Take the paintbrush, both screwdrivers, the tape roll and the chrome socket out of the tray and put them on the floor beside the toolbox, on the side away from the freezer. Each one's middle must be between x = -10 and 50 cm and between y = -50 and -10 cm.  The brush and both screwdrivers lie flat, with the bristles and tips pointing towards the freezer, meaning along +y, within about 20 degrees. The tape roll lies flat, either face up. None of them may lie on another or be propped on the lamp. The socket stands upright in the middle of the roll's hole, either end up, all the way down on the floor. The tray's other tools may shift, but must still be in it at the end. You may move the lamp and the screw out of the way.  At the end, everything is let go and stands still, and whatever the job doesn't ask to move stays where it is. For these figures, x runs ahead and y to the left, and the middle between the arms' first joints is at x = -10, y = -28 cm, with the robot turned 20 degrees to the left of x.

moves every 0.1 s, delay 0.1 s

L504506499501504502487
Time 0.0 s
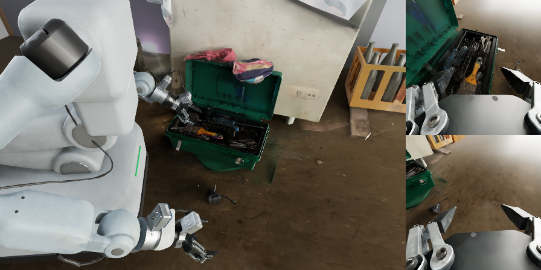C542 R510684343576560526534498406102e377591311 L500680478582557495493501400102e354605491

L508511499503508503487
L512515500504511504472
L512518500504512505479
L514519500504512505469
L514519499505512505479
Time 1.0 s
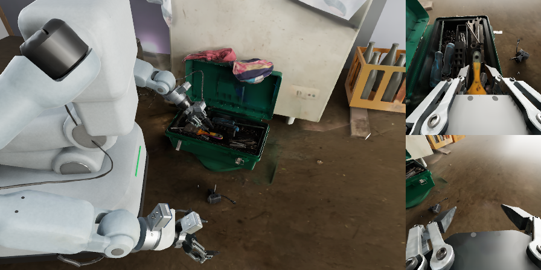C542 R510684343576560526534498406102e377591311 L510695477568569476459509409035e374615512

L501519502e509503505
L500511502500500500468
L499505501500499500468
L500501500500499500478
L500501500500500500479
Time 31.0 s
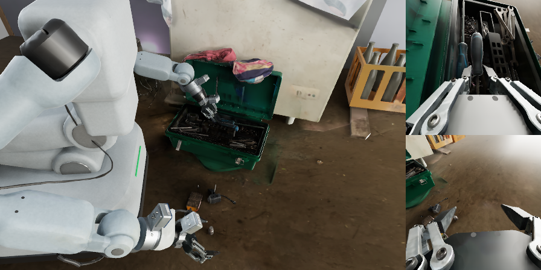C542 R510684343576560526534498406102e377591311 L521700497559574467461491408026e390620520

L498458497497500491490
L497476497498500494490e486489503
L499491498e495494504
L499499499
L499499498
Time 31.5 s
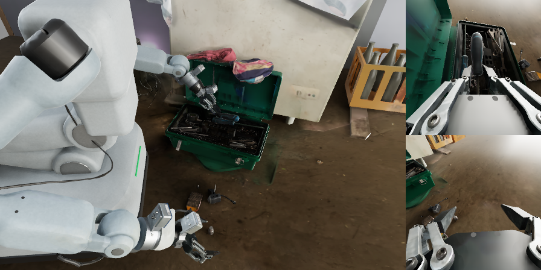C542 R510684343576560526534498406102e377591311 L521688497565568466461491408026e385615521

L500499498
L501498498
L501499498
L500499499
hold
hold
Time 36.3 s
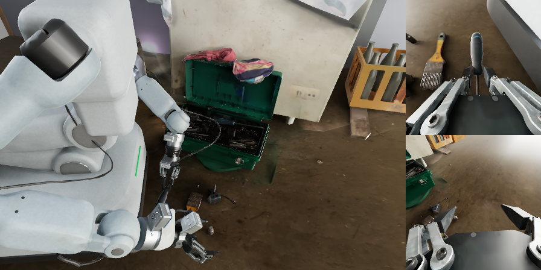C542 R510684343576560526534498406102e377591311 L460729416483573434403501525026e412629515

L498519501
L498510503501500501514
L500503501501500500513
L500501500500500500511
hold
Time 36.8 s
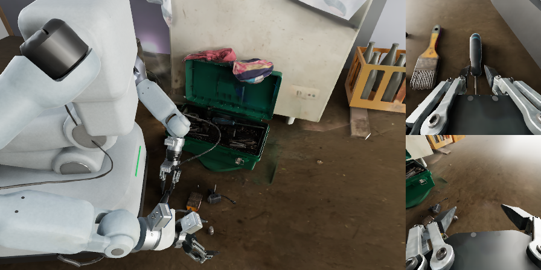C542 R510684343576560526534498406102e377591311 L460735416483574435403500525035e414631513

hold
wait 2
L500492502
L501484503
L501478504
L501477503
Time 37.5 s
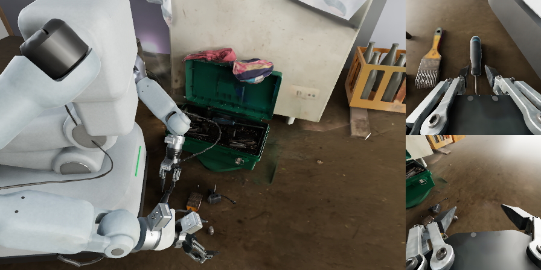C542 R510684343576560526534498406102e377591311 L460731417483574435403500525037e413630515

L500486502
L499494500
L498499501
L498499501
hold
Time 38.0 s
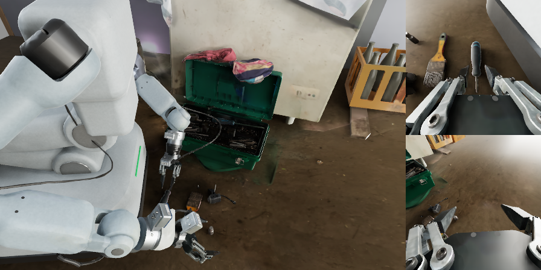C542 R510684343576560526534498406102e377591311 L461726417483574434403500525037e412628517

hold
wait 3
L507495507500495497500
L515489513499489495500
L519483519497484493500
L521480519497482492500
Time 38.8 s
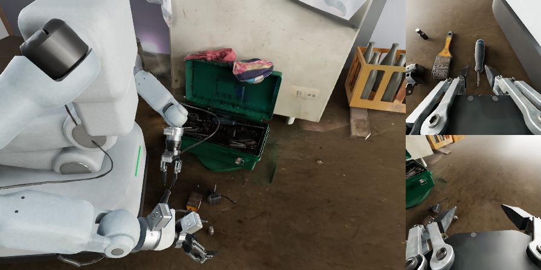C542 R510684343576560526534498406102e377591311 L463725420490574433402503518037e409626520

L521480522497482492480
L522478521497482492480
L523479524497482493485
L524478524496482494500
L524479525497483494500
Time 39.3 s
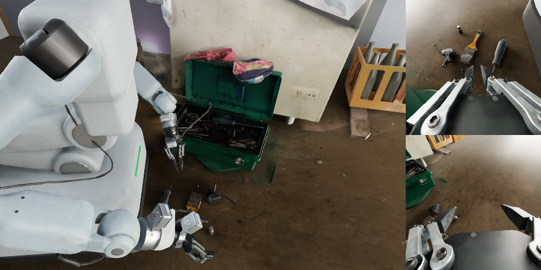C542 R510684343576560526534498406102e377591311 L475715432523569432403517485018e394616527

L522480524497484495500
L516485517498488496500
L517486518498489496500
L521483521497487497500
L521483522497487497500
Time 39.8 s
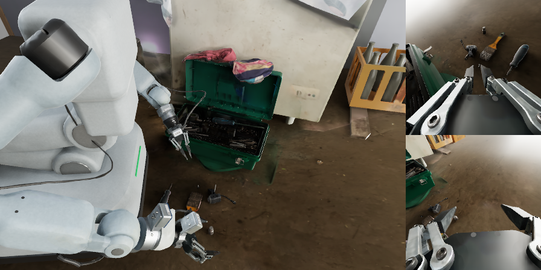C542 R510684343576560526534498406102e377591311 L487705444548563438413524457017e384609528

L521483523497488498500
L521483523497488498500
L524481525498488498500
L515488516498492499500
L517489516498492499500
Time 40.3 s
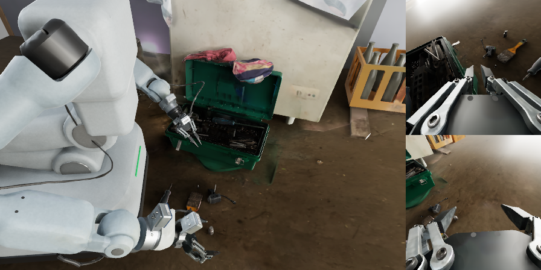C542 R510684343576560526534498406102e377591311 L496698455560559446424524440017e380606527

L521488521498490499500
L526485526499489499500
L518490517499493499500
L519491517500493499500
L523492522500490500500
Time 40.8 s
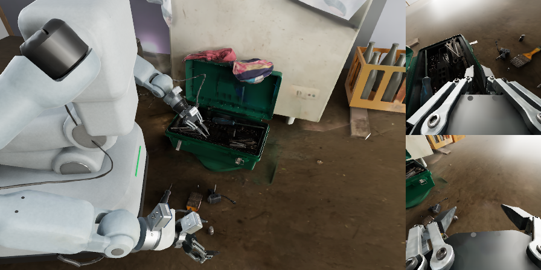C542 R510684343576560526534498406102e377591311 L505692464568557454433523429017e379607526

L529489526500489499500
L521492517500493499500
L521494518501493499500
L525496523502491500500
L530495527502490500500
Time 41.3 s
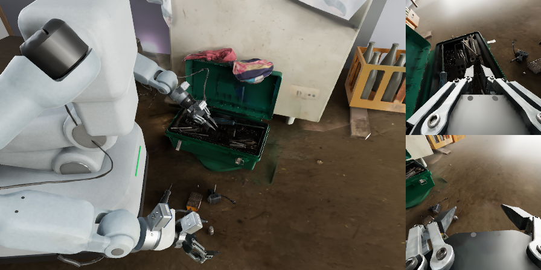C542 R510684343576560526534498406102e377591311 L515689474574558465444523420017e380610524

L521496519501493500500
L521498519502493500500
L524501523503492500500
L527499524503492500500
L521500520503494500500
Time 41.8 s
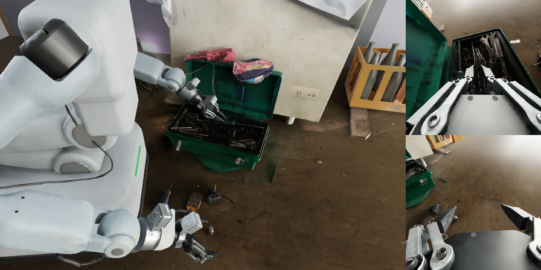C542 R510684343576560526534498406102e377591311 L528688486577560479456526414017e385616521

L518500515502495500500
L514502513502495501500
L512502511502496500500
L510501508
L508502507501498501500
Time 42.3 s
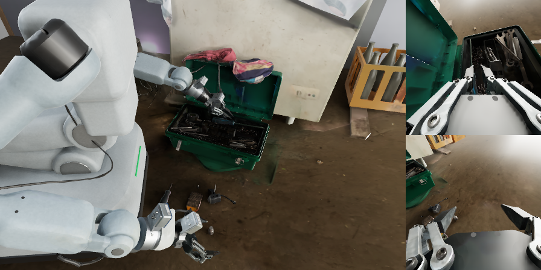C542 R510684343576560526534498406102e377591311 L535688493578561487463529412017e390620519

L507502506501498501500
L507501504501498500500
L506502505
L506502505501498500500
L504502504
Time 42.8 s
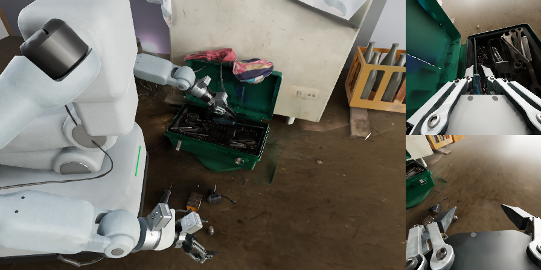C542 R510684343576560526534498406102e377591311 L538688496578562491465530411017e393622519

L502501501
L501501501
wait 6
L510512499502498504500
L520523497503497508500
L517515496502498505500
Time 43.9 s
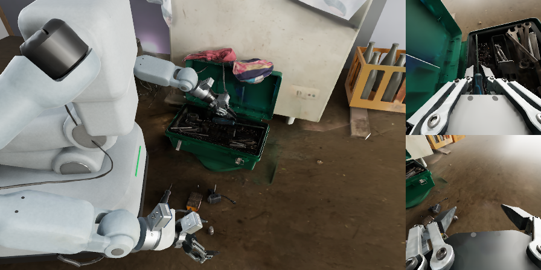C542 R510684343576560526534498406102e377591311 L541692497576565494467531411017e396624517

L510513500501499503500
L506519503501499503500
L505519504
L502518504
L500511503500500501483
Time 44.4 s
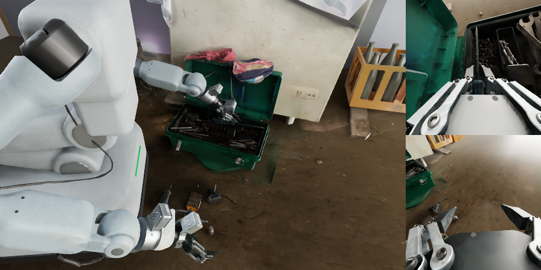C542 R510684343576560526534498406102e377591311 L546700497573569497467531411017e404628515

L500505501500500501483
L501500500500500500490
L500499500500500500495
L500499500500500500495
L500499500500500500495
L499484496
L497470492499500499495
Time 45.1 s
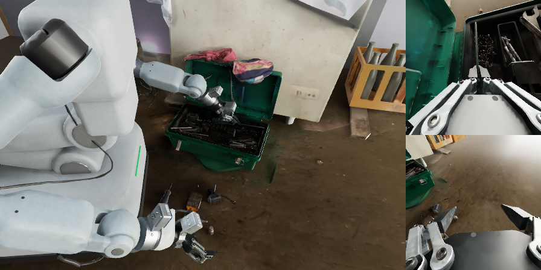C542 R510684343576560526534498406102e377591311 L545702498572570497467531411006e405628515

L497459489498501496495
L495459490499502496495
L497474494e493492509
L500489496
hold
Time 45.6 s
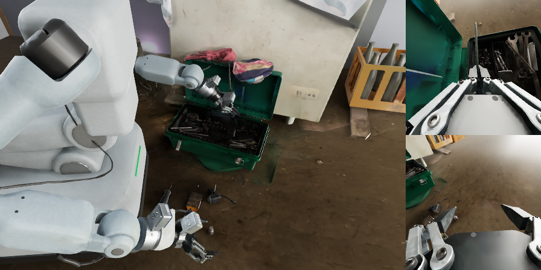C542 R510684343576560526534498406102e377591311 L544687494574567496467531411006e401626517

hold
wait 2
L491495491493498501495
L482492481487497503495
L476491474485496504495
L475490474484495505495
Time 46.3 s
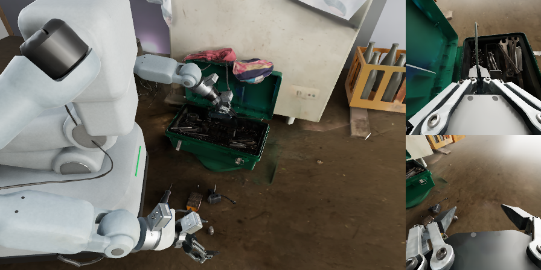C542 R510684343576560526534498406102e377591311 L539686489572568490469520407006e397625516

L482492481488497504495
L483493482489496504495e488497497
L478494477486495506495e491486516
L482496482490498504495
L483497484491498505495
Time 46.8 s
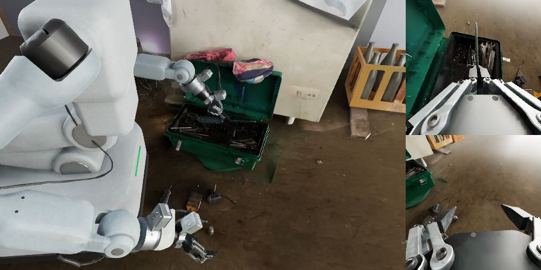C542 R510684343576560526534498406102e377591311 L529682478568571479476494403006e391623515

L478497476486495508495
L474498473485495510495e498484521
L474500473485496511495e499486518
L476502476485496511495
L477503476485495512495
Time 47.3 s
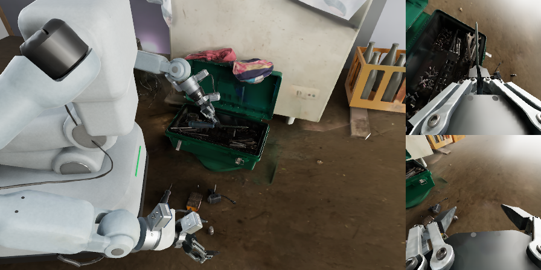C542 R510684343576560526534498406102e377591311 L519682468560573467486470406006e390618522

L479506478487495513495e506492513
L480507478487496513495e510492515
L482508480488497514495
L482512483489496515495
L484512483489495515495e511500505
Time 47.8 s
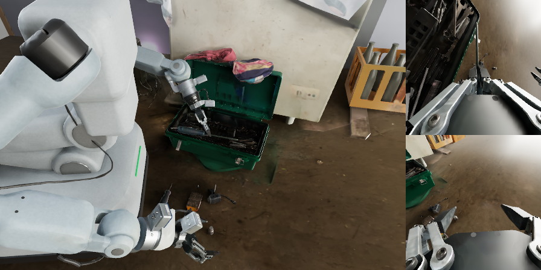C542 R510684343576560526534498406102e377591311 L507685455543576451506444418006e393615527

L482514483490494516495e510501505
L483515486493492516495
L483515484493491515495
L484514483494489515495e507502501
L483515486496488516495e511498507
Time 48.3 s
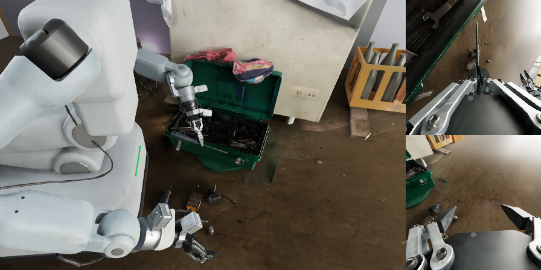C542 R510684343576560526534498406102e377591311 L499690447530577444530436429006e396618526

L483515488499489516495
L483515487499488515495
L485513487500487514495e502510489
L484514489502487515495e502510488
L486513489503487514495
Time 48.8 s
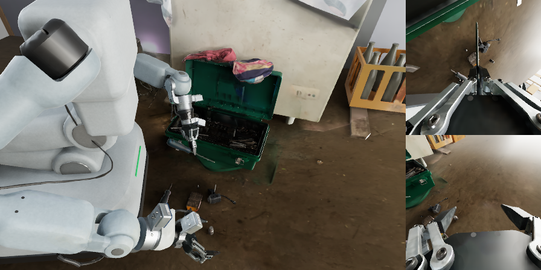C542 R510684343576560526534498406102e377591311 L491698441520583448562448442006e398620524

L488511488503487513495
L487512489504487513495
L488512490504487513495
L489513492505487513495
L490513494507486513495
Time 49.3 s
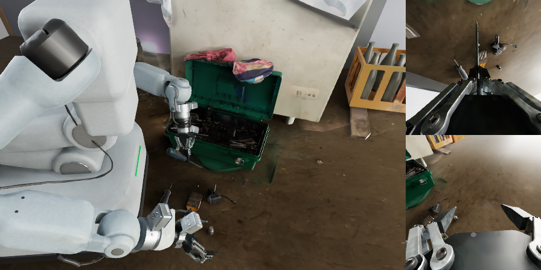C542 R510684343576560526534498406102e377591311 L483705436509591459587473458006e399628513

L491516493507487512495
L491519493506489511495e513510487
L493524492503494507495e512506495
L496526490501498502495
L495526484
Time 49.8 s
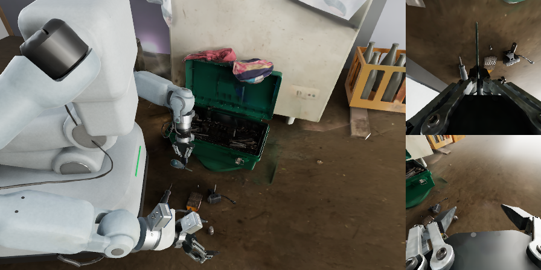C542 R510684343576560526534498406102e377591311 L480714433500595468596491472006e403633505

L494525481
L494528483
L495529485e508505490
L496529489e510505493
L497527491
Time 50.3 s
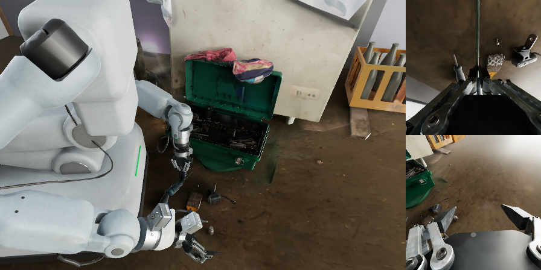C542 R510684343576560526534498406102e377591311 L478726424500595468596491473006e405635499

L498517496
L499516497
L500517497
L499515497
L499508499500500501517
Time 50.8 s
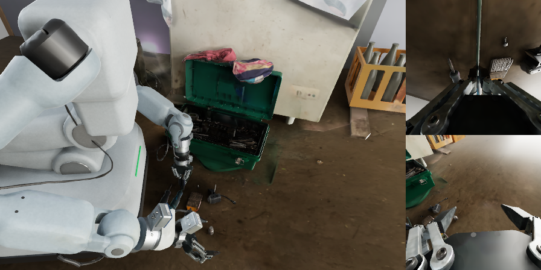C542 R510684343576560526534498406102e377591311 L478734422500595468596491473006e407637496

L499503500500500501517e504500502
L500501499500500500514
hold
hold
hold
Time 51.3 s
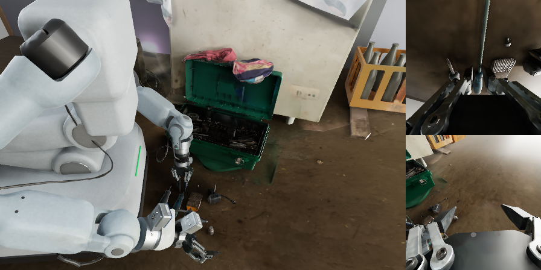C542 R510684343576560526534498406102e377591311 L478736421499595468596492473021e408637496

hold
L500489505
L500478509
L501482505
L501492499
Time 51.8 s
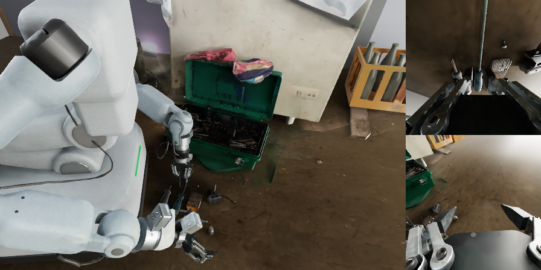C542 R510684343576560526534498406102e377591311 L477732423499595469596492473021e407636498

L498498498
L498499498
hold
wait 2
L504485509497500501500
L509471518493500502500
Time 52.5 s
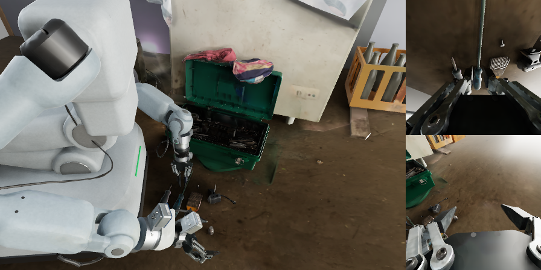C542 R510684343576560526534498406102e377591311 L477729423498595467596492473021e407635500

L519461531492499501540
L520457533491499500540
L520455536492500498538
L517457538493501497519
L515459540494501495509
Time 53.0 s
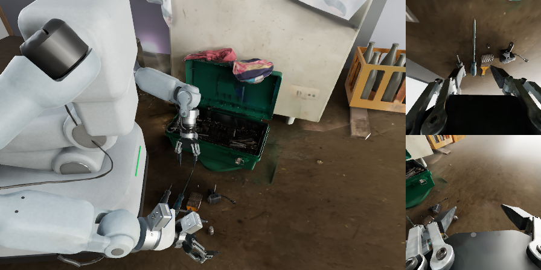C542 R510684343576560526534498406102e377591311 L483710437496588453596490474064e405629513

L514461542495501493500e491472538
L510465545497502489500e482466539
L509468549499502485500
L502476543501502485500
L500483538503502485500
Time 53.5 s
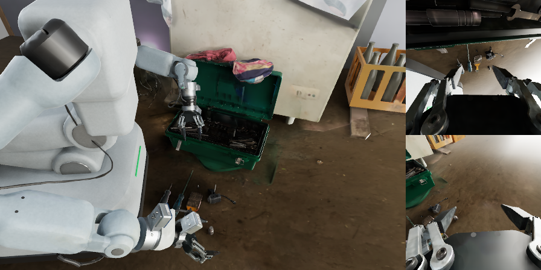C542 R510684343576560526534498406102e377591311 L489692459510584447592471473069e397614529

L498490526503502489500e472482502
L497493528506502488500e470483498
L499493532507502485500
L496495522505502491500
L496497522508502493500
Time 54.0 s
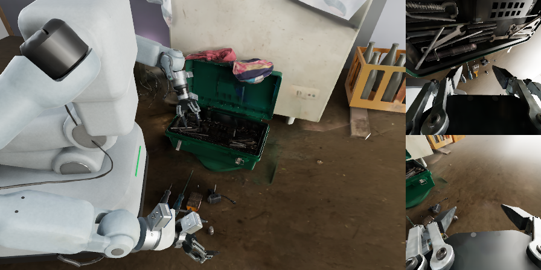C542 R510684343576560526534498406102e377591311 L488687474528584454582454466069e382602533

L499496529513502489500
L497497532516502490500
L496498530516502492500
L499498527517501494500
L498500525518500496500
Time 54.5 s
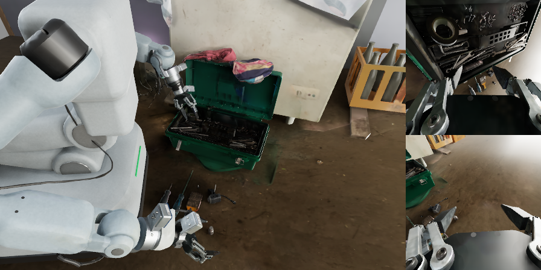C542 R510684343576560526534498406102e377591311 L487687490540588475573453451069e374594532

L498500520518501497500
L497501519518501498500
L498502518518500499500
L500502515516500499500
L501501507510500499500
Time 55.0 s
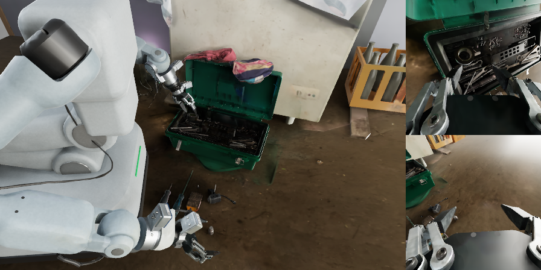C542 R510684343576560526534498406102e377591311 L486688503543590506572470437069e373594532

L500502506509500500500
L501502509510499500500
L502501507509499500500
L501502505507500500500
L501502506507500500500
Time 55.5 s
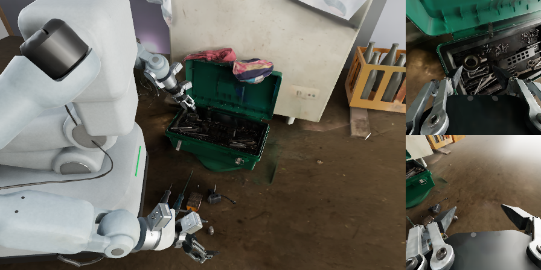C542 R510684343576560526534498406102e377591311 L485688507543588521573481434069e375598531

L500503508508499500500e502513491
L501503507508499500500e502514490
L500503505506499501500
L500502503503500501500
hold
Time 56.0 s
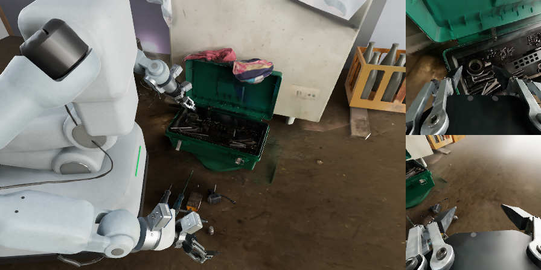C542 R510684343576560526534498406102e377591311 L485689510542585533573490433069e377603528

hold
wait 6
L504511503501500500500
L507521505503499500500
L504524504
L500521501
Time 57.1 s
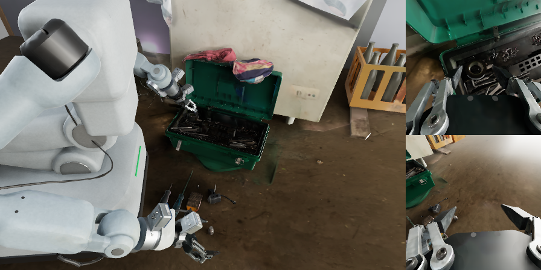C542 R510684343576560526534498406102e377591311 L487693511542584535573492432069e378606527

L499517501
L499515500
L500509500500500500460
L500503500500500500460
L500500500500500499460
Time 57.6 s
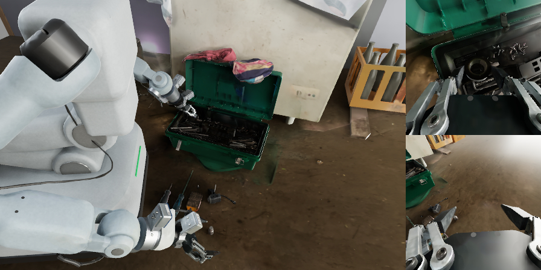C542 R510684343576560526534498406102e377591311 L487701512541584536573493432058e379609525

L500500500499500499460
L498501500499500500460
L499500501500499500460
L499486499
L500472497
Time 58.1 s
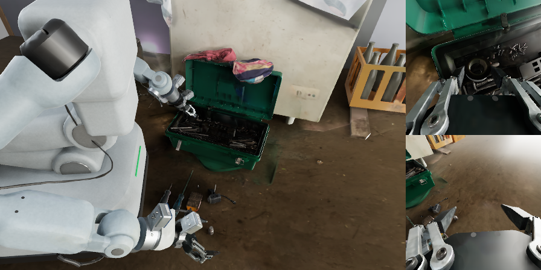C542 R510684343576560526534498406102e377591311 L487700512542584536573492433056e379608525

L501464492
L501464489e494497497
L501478491e495500495
L502491495
hold
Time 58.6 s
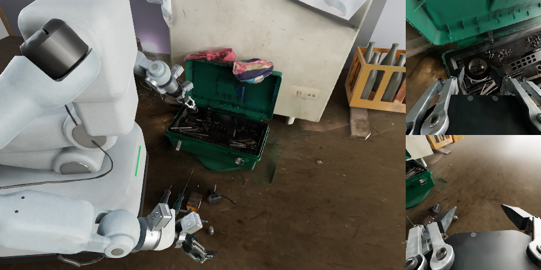C542 R510684343576560526534498406102e377591311 L487688509542583536573492433056e377607525

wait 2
L504499485499505500490
L508499470498509500490
L510499470497508500490
L510499469497509500490
L511499466497510500490
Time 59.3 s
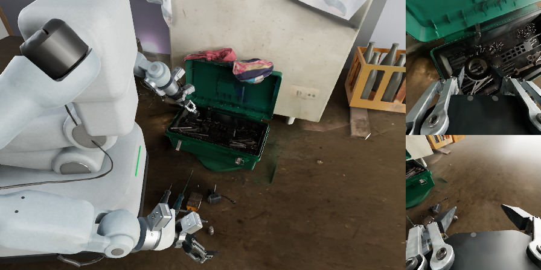C542 R510684343576560526534498406102e377591311 L489688500545584530566491426056e379609524

L511499462497511499490e506513491
L509499474498507499490e503510491
L507501473497507500490
L510501468498510500490
L510502462497512500490
